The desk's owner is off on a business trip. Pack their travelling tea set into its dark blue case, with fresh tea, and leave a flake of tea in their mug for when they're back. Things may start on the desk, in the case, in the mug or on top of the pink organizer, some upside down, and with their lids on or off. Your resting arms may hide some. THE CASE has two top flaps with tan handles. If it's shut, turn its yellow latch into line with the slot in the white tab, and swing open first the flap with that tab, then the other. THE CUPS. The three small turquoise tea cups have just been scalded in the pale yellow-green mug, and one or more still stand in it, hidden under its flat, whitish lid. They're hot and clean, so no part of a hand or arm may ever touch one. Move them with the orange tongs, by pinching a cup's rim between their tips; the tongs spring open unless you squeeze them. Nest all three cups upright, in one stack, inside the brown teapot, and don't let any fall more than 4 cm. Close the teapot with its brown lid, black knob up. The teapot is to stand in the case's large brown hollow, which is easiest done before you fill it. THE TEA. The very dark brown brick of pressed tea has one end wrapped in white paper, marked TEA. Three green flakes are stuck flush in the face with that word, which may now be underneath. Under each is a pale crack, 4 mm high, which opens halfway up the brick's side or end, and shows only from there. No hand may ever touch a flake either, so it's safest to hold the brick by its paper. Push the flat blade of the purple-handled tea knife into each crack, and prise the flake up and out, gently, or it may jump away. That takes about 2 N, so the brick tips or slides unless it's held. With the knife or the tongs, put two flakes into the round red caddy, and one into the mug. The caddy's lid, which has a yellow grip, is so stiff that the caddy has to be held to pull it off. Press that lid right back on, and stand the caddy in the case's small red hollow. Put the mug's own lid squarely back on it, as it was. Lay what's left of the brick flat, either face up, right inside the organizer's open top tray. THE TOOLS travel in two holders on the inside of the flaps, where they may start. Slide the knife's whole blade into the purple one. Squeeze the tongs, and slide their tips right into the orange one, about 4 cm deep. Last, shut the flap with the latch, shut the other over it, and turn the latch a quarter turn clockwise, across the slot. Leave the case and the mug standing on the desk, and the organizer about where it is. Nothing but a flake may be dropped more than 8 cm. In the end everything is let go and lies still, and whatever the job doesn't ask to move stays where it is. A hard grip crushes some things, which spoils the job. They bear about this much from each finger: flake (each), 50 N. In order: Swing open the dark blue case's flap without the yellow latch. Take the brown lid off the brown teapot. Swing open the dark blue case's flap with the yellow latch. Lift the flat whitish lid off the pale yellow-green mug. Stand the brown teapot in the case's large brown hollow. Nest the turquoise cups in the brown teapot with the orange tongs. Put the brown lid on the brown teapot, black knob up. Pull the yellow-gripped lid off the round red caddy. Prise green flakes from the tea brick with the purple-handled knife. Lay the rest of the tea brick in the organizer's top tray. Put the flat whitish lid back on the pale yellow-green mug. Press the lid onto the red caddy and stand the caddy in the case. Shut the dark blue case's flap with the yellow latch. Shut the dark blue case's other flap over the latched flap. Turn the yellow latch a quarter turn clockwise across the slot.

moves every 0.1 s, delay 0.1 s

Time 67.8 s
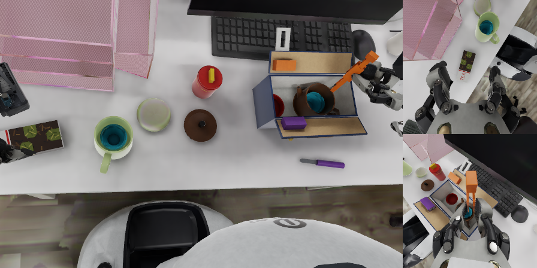C571 R630667334437552558568500574018e685593230 L463670292546583532553502415088e422581202

hold
hold
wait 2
R489497496500499500500
R477494493500497500500
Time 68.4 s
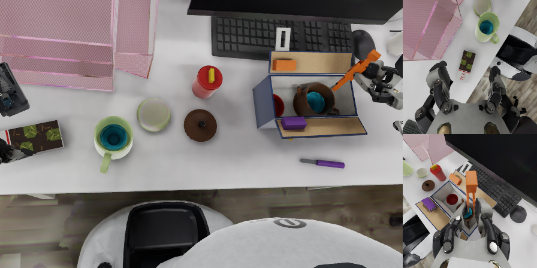C571 R629666334437552558568500574018e685591230 L463670292546583532553502415088e422581202

R471492490499496500500
R472492492500496500500
R474493492500496500500
R475494492500496501500
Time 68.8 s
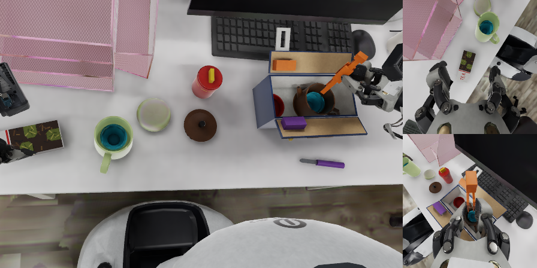C571 R619663330435553554564500577018e685590229 L463670292546583532553502415088e422581202

R470493491500496501500
R466493490501495500500
R466492490501495501500
R466494490500495501500
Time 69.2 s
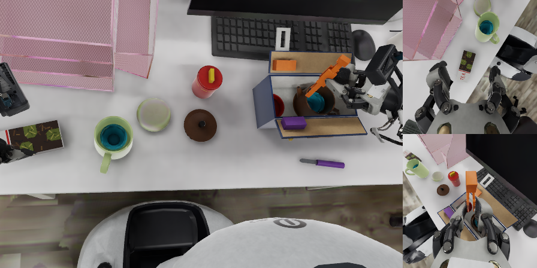C571 R607661326431552551559500581018e685594230 L463670292546583532553502415088e422581202

R465494490500495500500
R476495494501497501500
R482495495501498501500
R482497495500497500500
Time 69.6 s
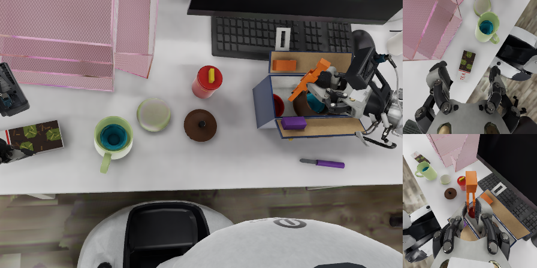C571 R596660322429552547555500583018e685603230 L463670292546583532553502415088e422581202

R476496493500496501500
R474496493501497501500
R472497492501496500500
R469497491500495501500e489537505
